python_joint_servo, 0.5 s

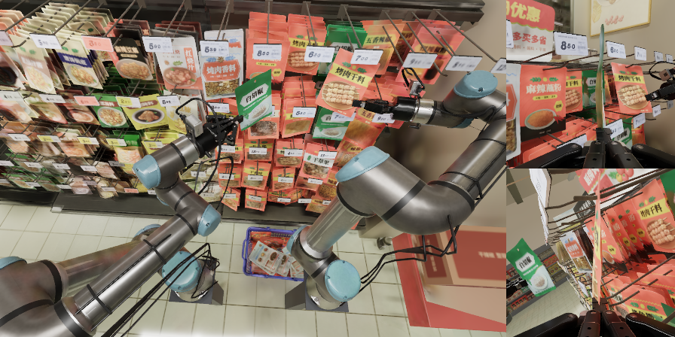R joints 43 -77 72 -9 -33 -317, 512 -286 1364, 26 95 -14, 81 -30 -50, 1. L joints 53 -126 137 -186 -97 -179, 387 98 1391, 72 -69 -9, -69 -72 0, 1. Camera -129 43 1941, 53 1 -85, 5 -100 2
right.servo_j([0.746, -1.351, 1.248, -0.152, -0.573, -5.537])
right.gripper.move(0.001)
left.servo_j([0.932, -2.205, 2.389, -3.238, -1.690, -3.132])
left.gripper.move(0.001)

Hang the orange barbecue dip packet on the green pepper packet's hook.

right.servo_j([0.788, -1.332, 1.266, -0.142, -0.453, -5.522])
right.gripper.move(0.000)
left.gripper.move(0.000)
